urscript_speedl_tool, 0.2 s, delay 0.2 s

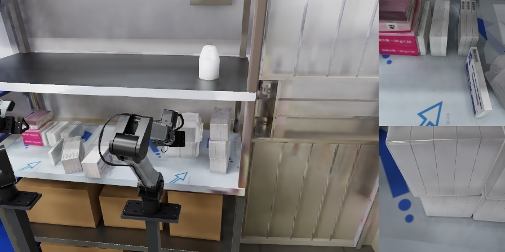R -91 657 1087, -2 60 80, 100 0 2, 95. L -719 553 1027, 8 55 83, 100 -2 -9, 98. Camera 783, 0 47 88, 100 0 0

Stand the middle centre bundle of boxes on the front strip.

speedl(in_tool([0.043, 0.007, 0.052, -0.01, -0.02, 0.02]), a=5) # right
rq_move(5) # right
speedl(in_tool([0.000, 0.000, 0.000, 0.00, 0.00, 0.00]), a=5) # left
rq_move(0) # left
